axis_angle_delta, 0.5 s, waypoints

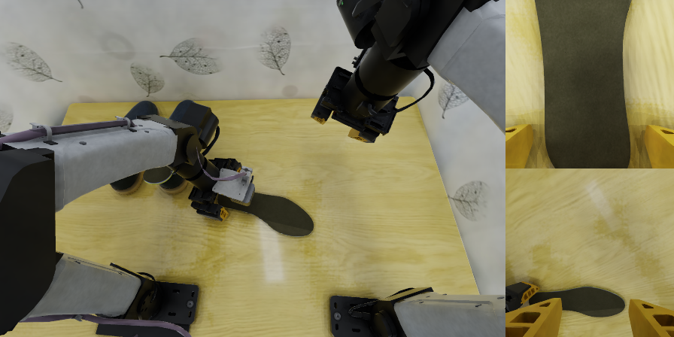R 307 -116 200, 18 7 -98, -39 -91 -14, 46. L 226 87 13, -12 -42 -90, -96 26 0, 76. Camera 54 1 562, 41 6 -91, 7 -100 -4

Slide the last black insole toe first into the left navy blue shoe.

right position: 0.1 0.0 0.1; rotation: -0.72 0.27 0.64 0.2
left position: 0.2 0.0 0.0; rotation: 0.70 -0.72 0.02 0.7; gripper: 4.2
